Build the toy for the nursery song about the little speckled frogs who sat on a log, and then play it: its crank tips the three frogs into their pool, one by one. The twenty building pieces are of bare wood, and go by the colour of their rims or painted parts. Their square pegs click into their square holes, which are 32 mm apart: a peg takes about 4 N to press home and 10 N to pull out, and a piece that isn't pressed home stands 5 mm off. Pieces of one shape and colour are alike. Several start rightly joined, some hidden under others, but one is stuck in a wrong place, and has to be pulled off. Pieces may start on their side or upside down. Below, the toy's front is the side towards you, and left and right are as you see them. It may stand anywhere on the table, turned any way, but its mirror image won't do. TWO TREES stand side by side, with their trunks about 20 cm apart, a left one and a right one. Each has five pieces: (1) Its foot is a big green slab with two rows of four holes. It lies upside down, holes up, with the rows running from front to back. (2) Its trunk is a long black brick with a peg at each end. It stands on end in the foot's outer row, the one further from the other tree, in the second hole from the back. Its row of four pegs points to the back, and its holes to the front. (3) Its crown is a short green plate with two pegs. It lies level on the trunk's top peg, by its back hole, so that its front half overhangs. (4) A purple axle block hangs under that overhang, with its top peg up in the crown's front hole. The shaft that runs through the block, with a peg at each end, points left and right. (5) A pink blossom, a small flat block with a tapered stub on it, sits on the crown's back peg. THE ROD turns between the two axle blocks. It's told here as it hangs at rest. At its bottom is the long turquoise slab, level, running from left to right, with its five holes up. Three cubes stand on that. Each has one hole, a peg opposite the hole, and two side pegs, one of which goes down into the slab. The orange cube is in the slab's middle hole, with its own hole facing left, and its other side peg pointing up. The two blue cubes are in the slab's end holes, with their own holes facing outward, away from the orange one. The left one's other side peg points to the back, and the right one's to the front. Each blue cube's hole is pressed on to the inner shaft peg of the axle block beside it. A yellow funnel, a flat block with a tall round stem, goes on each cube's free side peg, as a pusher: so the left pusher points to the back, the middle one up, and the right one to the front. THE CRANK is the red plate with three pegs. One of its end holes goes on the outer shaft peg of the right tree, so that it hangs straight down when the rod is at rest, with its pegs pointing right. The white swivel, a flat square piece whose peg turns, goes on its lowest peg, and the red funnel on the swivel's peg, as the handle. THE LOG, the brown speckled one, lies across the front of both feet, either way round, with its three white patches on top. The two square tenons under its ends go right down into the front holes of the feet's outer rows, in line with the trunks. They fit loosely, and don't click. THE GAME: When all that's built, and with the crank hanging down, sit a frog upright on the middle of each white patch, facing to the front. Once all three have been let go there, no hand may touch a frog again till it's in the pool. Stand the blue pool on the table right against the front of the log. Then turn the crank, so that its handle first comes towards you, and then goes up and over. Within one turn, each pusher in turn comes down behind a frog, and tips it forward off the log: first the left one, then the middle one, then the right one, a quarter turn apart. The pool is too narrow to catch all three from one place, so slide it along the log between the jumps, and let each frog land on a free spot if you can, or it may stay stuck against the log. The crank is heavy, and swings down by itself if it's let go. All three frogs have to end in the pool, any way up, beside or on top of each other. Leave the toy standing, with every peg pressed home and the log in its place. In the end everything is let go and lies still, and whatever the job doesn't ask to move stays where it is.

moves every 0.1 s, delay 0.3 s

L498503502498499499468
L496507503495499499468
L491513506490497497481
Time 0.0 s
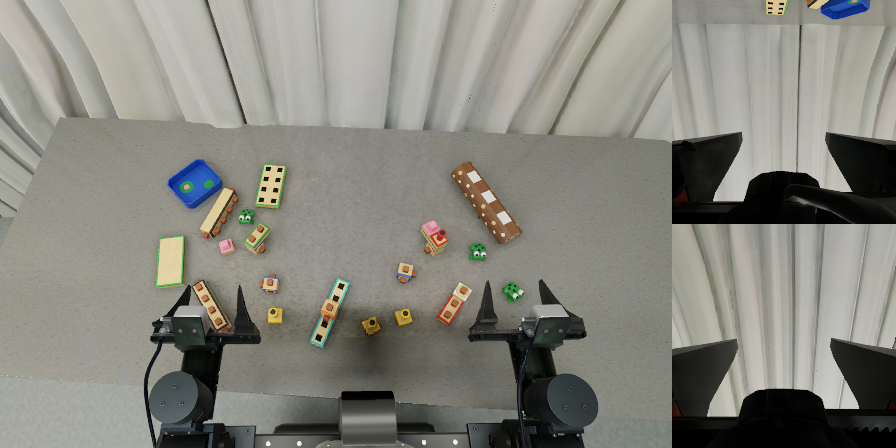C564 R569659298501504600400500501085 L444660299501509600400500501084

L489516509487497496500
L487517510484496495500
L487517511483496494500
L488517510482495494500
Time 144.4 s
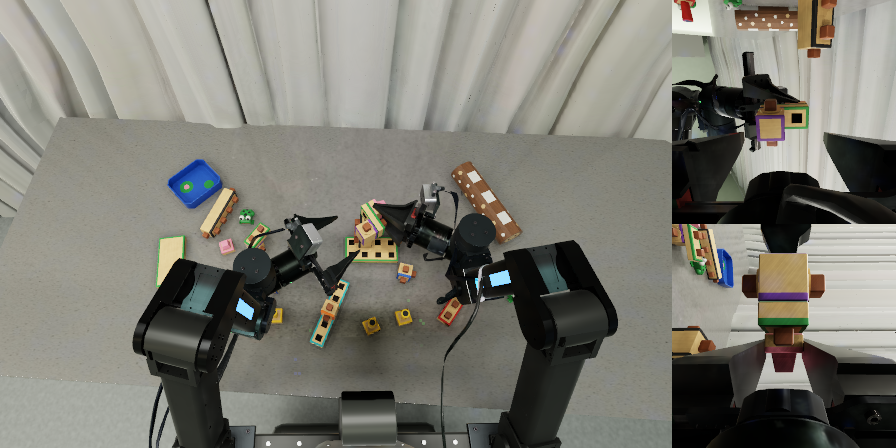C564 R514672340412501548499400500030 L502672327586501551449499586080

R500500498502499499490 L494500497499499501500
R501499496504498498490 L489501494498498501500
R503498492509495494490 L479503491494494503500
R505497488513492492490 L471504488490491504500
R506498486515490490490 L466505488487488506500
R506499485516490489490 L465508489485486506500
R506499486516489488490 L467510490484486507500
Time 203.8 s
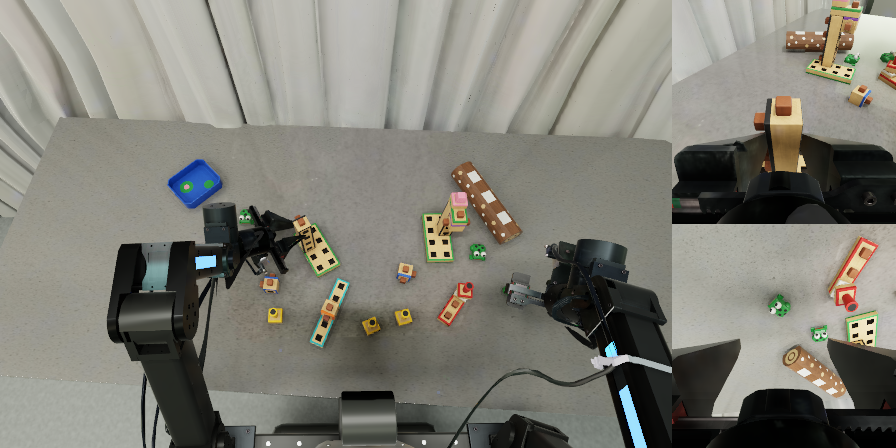C564 R590684296509596527405500531079 L476700343577548541547500412032

L497511498498498502490
L497513497496498502490
L496515496494497503490
L496517495493496504490
L495520494493495505490
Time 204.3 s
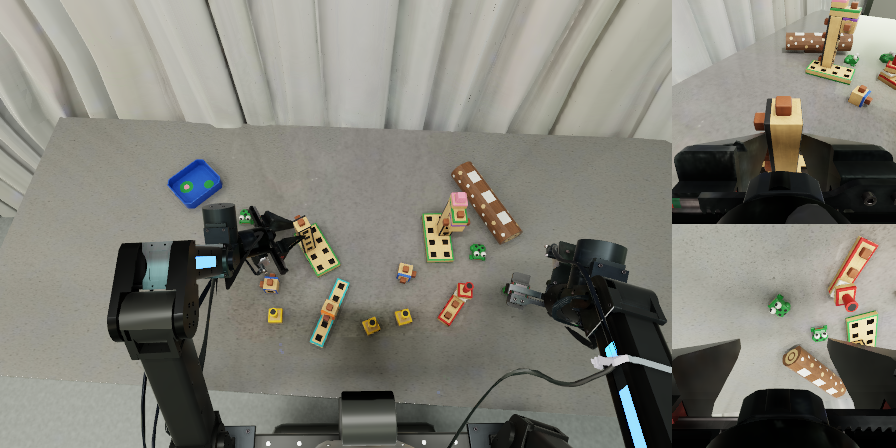C564 R590684296509596527405500531079 L476701343578547541547500412032

L494522493492495505490
L493524493490495506490
L500500500500500500490
L500500500
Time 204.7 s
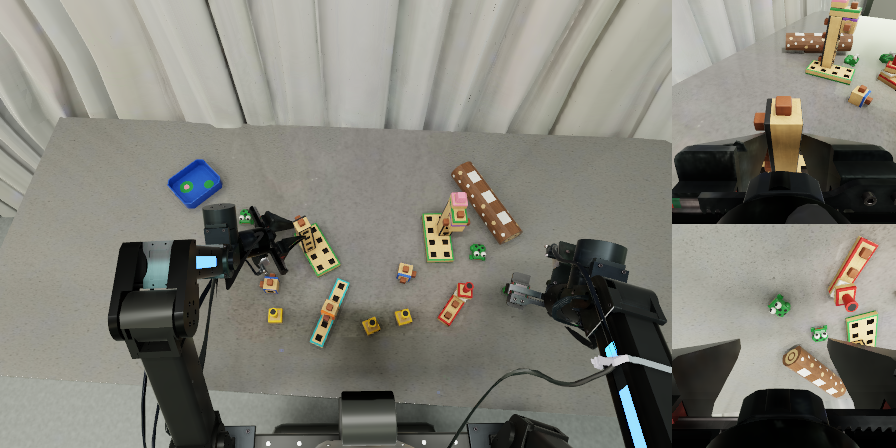C564 R590684296509596527405500531079 L476701343578547541547500412032

L500502499
L499505499
L498506499498499502490
L498506499497499502490
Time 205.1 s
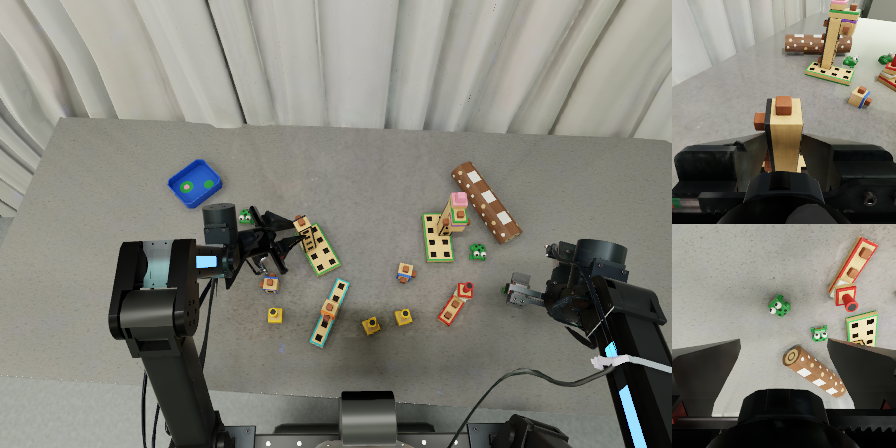C564 R590684296509596527405500531079 L476701343579546541546500411032

L499506499496497504490
L500507500496495506490
L499509498495495506490
L497511497494496504490
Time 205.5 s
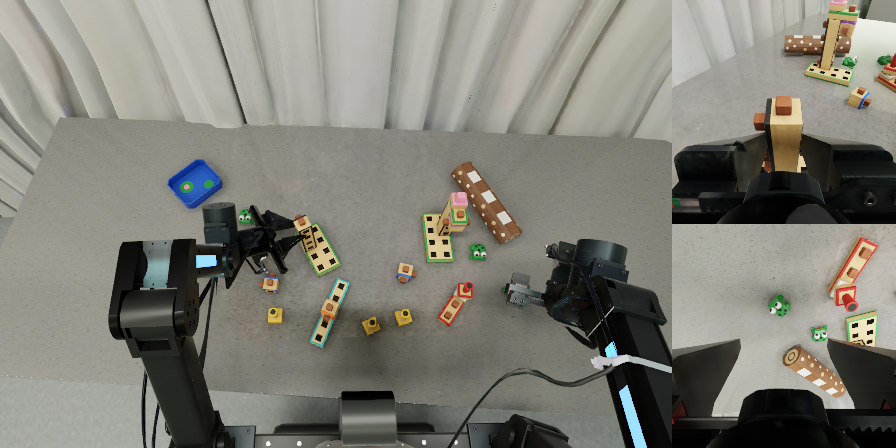C564 R590684296509596527405500531079 L477700344579546541546500411032

L495513496494496504490
L494515495494496504490
L494517495494496504490
L494519495494496504490
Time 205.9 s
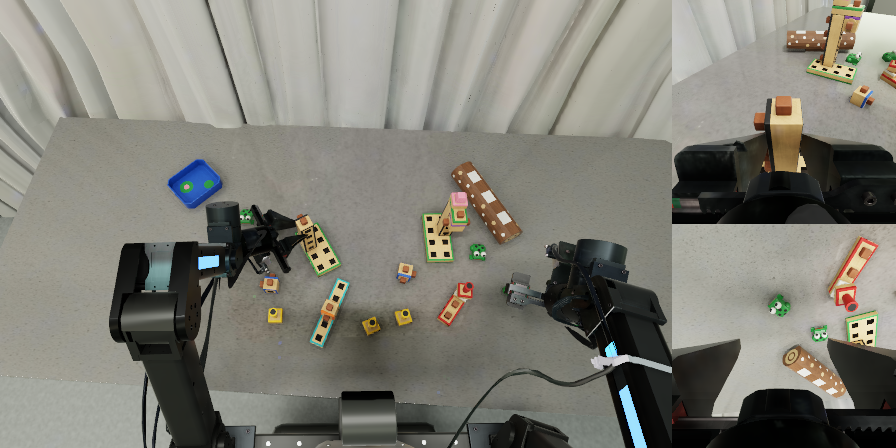C564 R590684296509596527405500531079 L477700344577549542547501412032

L494518496494496504490
L494516496494496504490
L494517495493496504490
L493519494492495505490
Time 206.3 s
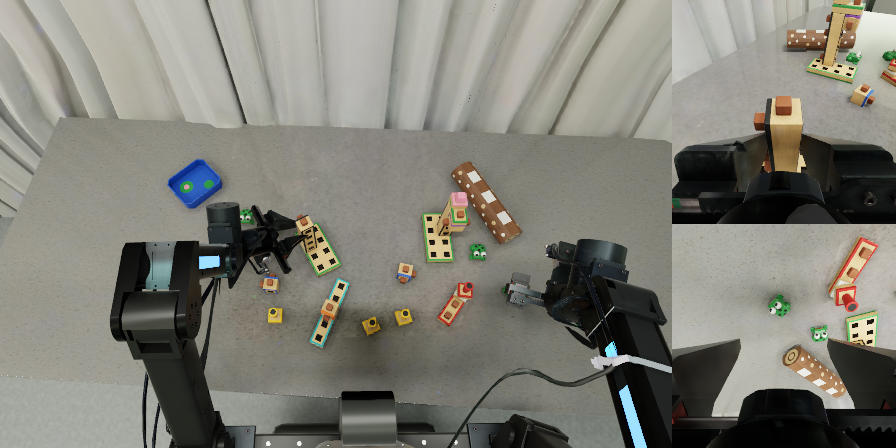C564 R590684296509596527405500531079 L477701344577549542547501412032

L493521493492495505490
L492522492491495505490
L492523492490494506490
L492525491489494506490
L492525490489494507490
L491527490489494507490
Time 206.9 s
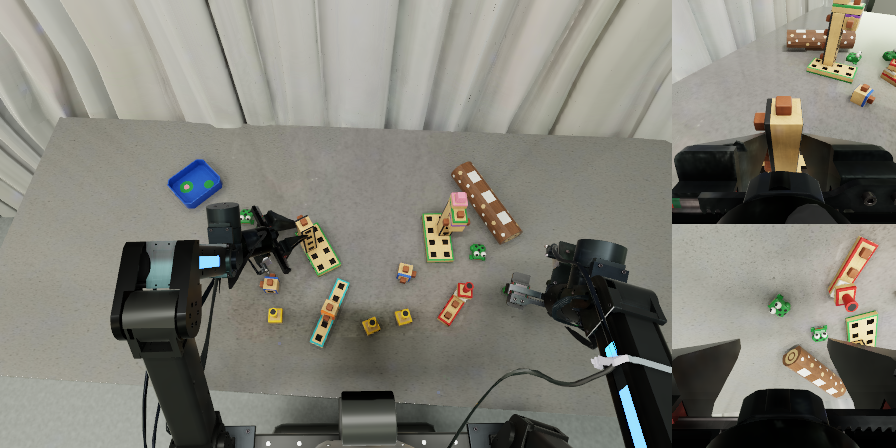C564 R590684296509596527405500531079 L477702344577549542548500412032

L491528489489494507490
L490529489488494508490
L490531488487493508490
L489533487487493508490
L489534487486492509490
L488535487486492509490
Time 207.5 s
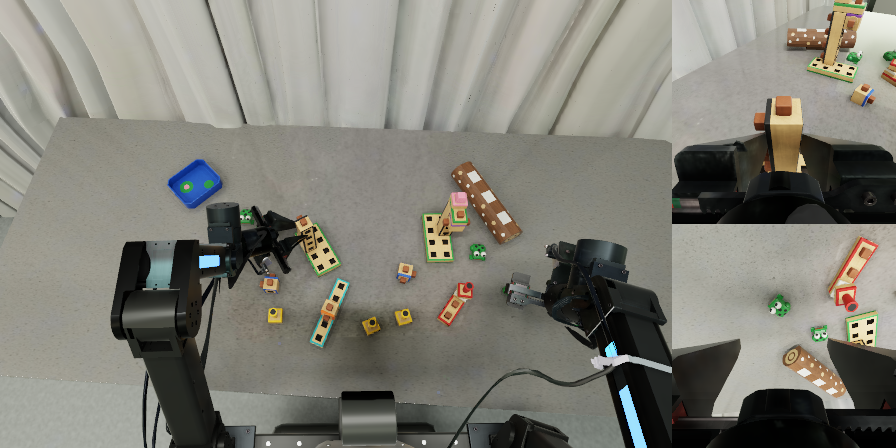C564 R590684296509596527405500531079 L477702344577549542548500412032

L488536486485492510490
L487537485485492510490
L500500500500500500490
hold
L500506497
L499507497497499501490
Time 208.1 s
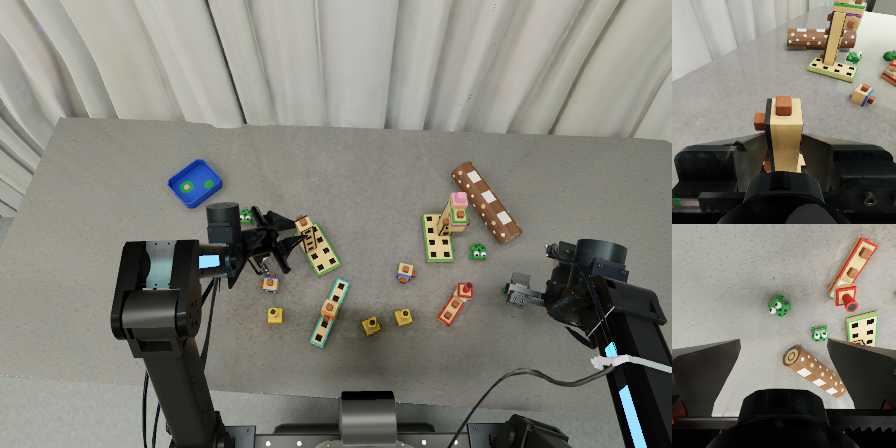C564 R590684296509596527405500531079 L477702344577549542548500412032

L500506497497499501517
L500507496497499501517
L495504494497499501515
L489499494498499501500
L483495490498500502506
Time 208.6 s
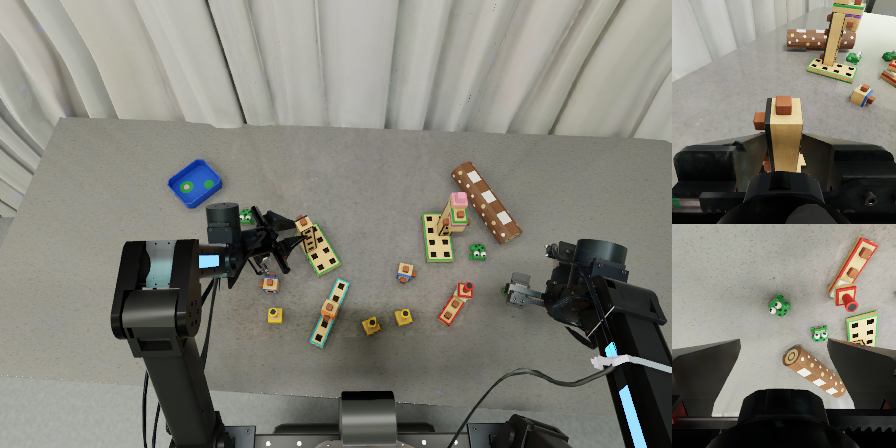C564 R590684296509596527405500531079 L477702343577548541547499412039

L480490489500501502505
L484493489502508504500
L489497491505514506500
L492499493506517507500
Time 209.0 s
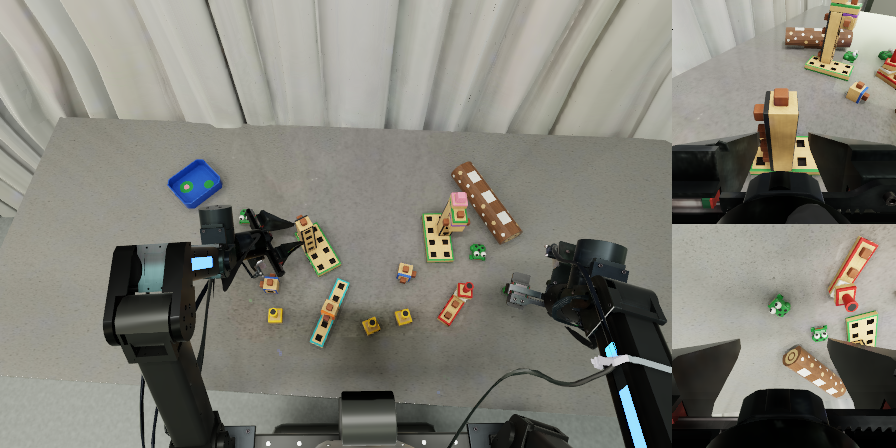C564 R590684296509596527405500531079 L473700341577549540547499412051

L492502492506518508500
L491502493507519508500
L491503493507520508500
L492503494506520508500
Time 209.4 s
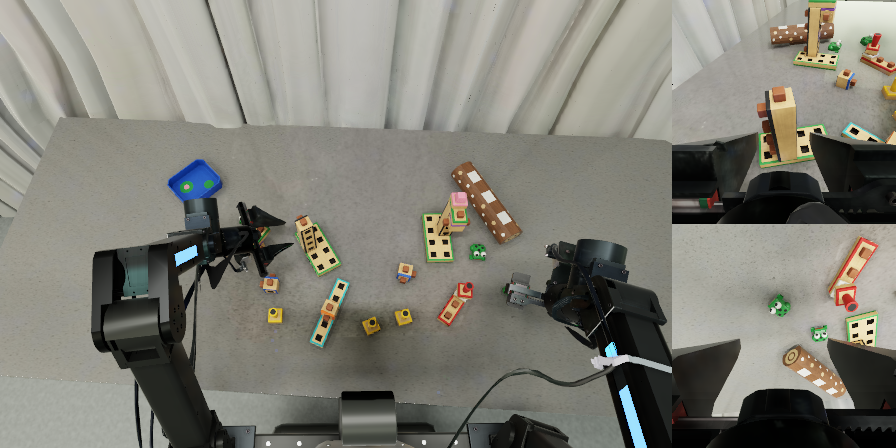C564 R590684296509596527405500531079 L469697340580552532532508406052

L492504494506519508500
L492505494506519509500
L491506495506519509500
L492505495506520509500
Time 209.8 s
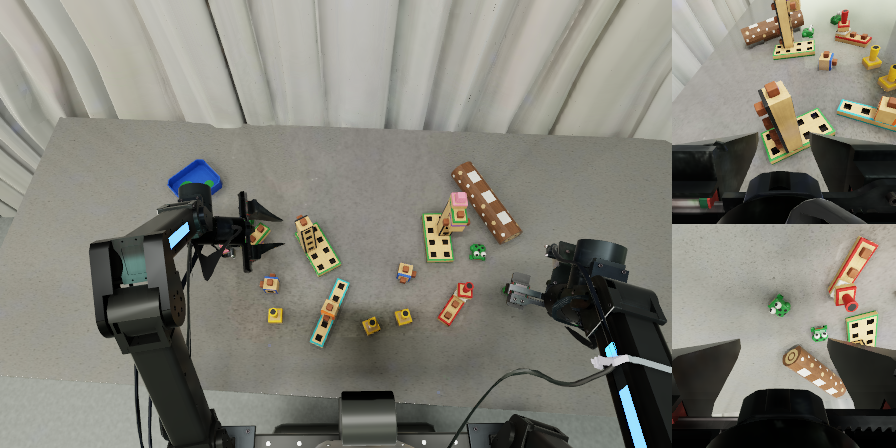C564 R590684296509596527405500531079 L466697340581556518508521403052

L492506495506520509500
L492506495506520509500
L492506496506519508500
L493505496506519508500
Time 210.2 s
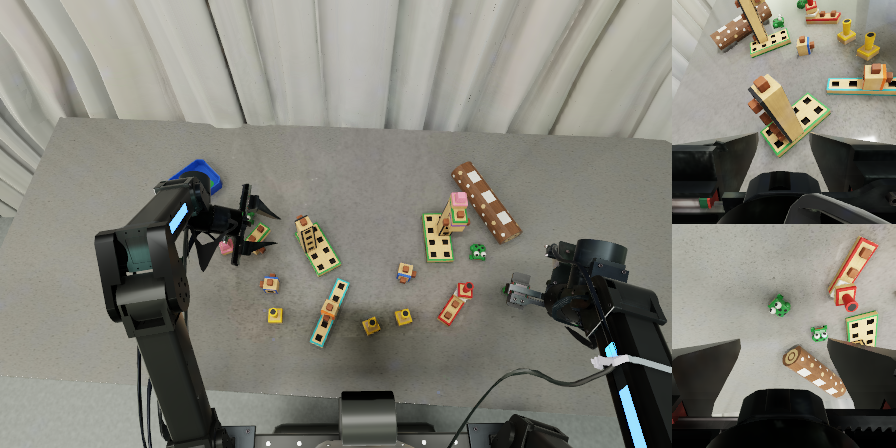C564 R590684296509596527405500531079 L463698341578562506483531406052

L494505496506520509500
L494505497506520509500
L493506497506520509500
L492506497506520509500
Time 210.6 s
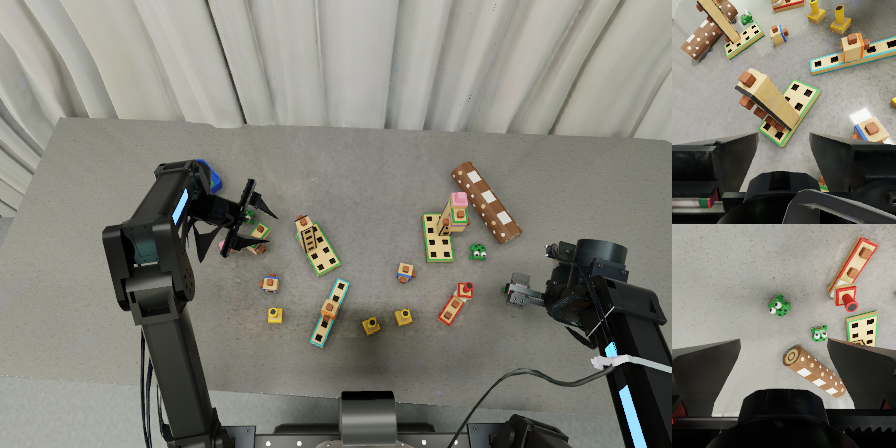C564 R590684296509596527405500531079 L461699343572569496459538417052

L492506497506520509500
L493505497505520508500
L493505497505520508500
L493506497505520509500
